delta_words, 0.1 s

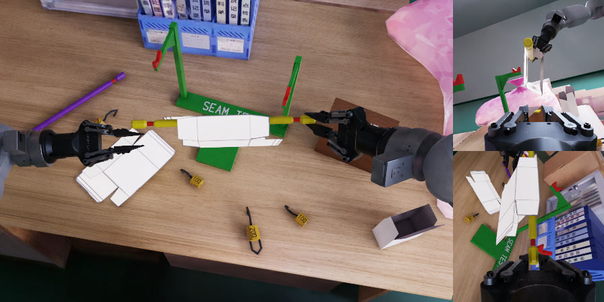R 149 826 408, -60 57 56, -2 -71 70, 15. L -176 930 413, 100 -7 5, 6 25 -97, 22. Camera 1163, 0 92 39, 100 0 0

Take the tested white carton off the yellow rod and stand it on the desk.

R right 0 tipaway 0 close 15 L right 49 up 46 near 32 tipaway 2 cw 5 tipright 13 close 1
